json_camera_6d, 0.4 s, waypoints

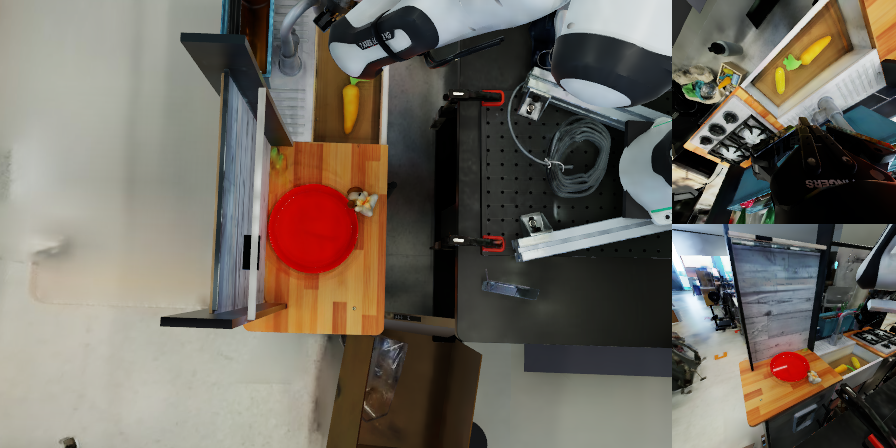R -3 -400 1169, -18 -5 98, -66 75 -8, 1. Camera 1275, 0 -9 -100
{"arm": {"position": [-0.003, -0.400, 1.169], "rotation": [0.730, 0.662, 0.170, -0.660, 0.747, -0.080], "gripper": 0.001}}

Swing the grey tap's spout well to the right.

{"arm": {"position": [-0.011, -0.412, 1.178], "rotation": [0.770, 0.620, 0.149, -0.617, 0.784, -0.070], "gripper": 0.000}}
